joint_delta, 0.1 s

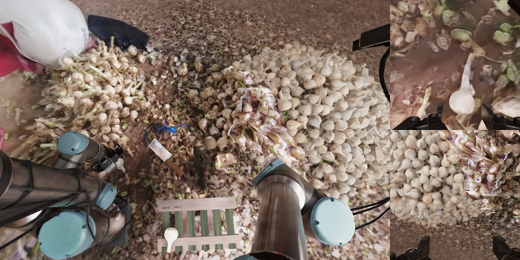R joints 44 -127 110 -95 -70 -42, 376 -413 565, 49 0 -87, 0 100 0, 88. L joints 64 -73 165 -182 -91 -70, 245 375 57, -1 0 -100, -69 72 1, 56. Camera 82 -5 893, 33 0 -94, -5 -100 -2

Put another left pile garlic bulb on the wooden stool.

L501630502369500501499
